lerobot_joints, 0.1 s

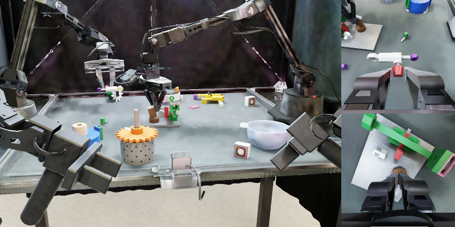R joints -5 34 -16 1 72 -30, 35 27 62, -1 -1 -100, -90 -44 1, 0. L joints 56 27 2 -30 100 144, 212 197 92, -75 -9 -66, -11 99 -1, 15. Camera -1022 106 369, 95 -11 -30, -12 -99 0
{"right_j1.pos": -4.5, "right_j2.pos": 33.7, "right_j3.pos": -15.7, "right_j4.pos": 0.8, "right_j5.pos": 71.9, "right_j6.pos": -30.5, "right_grip.pos": 0, "left_j1.pos": 55.5, "left_j2.pos": 26.8, "left_j3.pos": 2.1, "left_j4.pos": -30.3, "left_j5.pos": 100.1, "left_j6.pos": 143.8, "left_grip.pos": 24}

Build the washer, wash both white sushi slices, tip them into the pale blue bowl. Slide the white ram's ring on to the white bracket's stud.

{"right_j1.pos": -4.4, "right_j2.pos": 34.3, "right_j3.pos": -15.8, "right_j4.pos": 1.4, "right_j5.pos": 71.2, "right_j6.pos": -20.1, "right_grip.pos": 0, "left_j1.pos": 55.5, "left_j2.pos": 26.8, "left_j3.pos": 2.1, "left_j4.pos": -30.3, "left_j5.pos": 100.1, "left_j6.pos": 143.8, "left_grip.pos": 0}
